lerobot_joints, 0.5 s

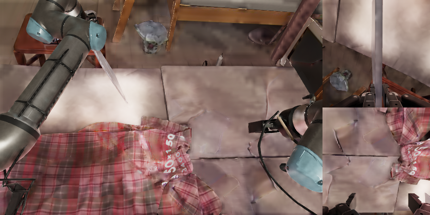R joints 46 -126 111 -95 -71 -42, 376 -422 417, 47 1 -88, -3 100 0, 87. L joints 66 -44 34 -110 -88 -47, 891 129 348, 47 -17 -86, -32 88 -35, 15. Camera -7 1 993, 62 -17 -77, -10 -99 13
{"right_j1.pos": 45.7, "right_j2.pos": -126.4, "right_j3.pos": 111.0, "right_j4.pos": -95.4, "right_j5.pos": -70.5, "right_j6.pos": -42.1, "right_grip.pos": 100, "left_j1.pos": 66.3, "left_j2.pos": -44.2, "left_j3.pos": 34.4, "left_j4.pos": -110.4, "left_j5.pos": -88.0, "left_j6.pos": -46.9, "left_grip.pos": 18}

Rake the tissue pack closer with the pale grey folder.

{"right_j1.pos": 45.7, "right_j2.pos": -126.4, "right_j3.pos": 111.0, "right_j4.pos": -95.4, "right_j5.pos": -70.5, "right_j6.pos": -42.1, "right_grip.pos": 100, "left_j1.pos": 66.4, "left_j2.pos": -43.9, "left_j3.pos": 34.2, "left_j4.pos": -110.4, "left_j5.pos": -88.0, "left_j6.pos": -46.9, "left_grip.pos": 0}
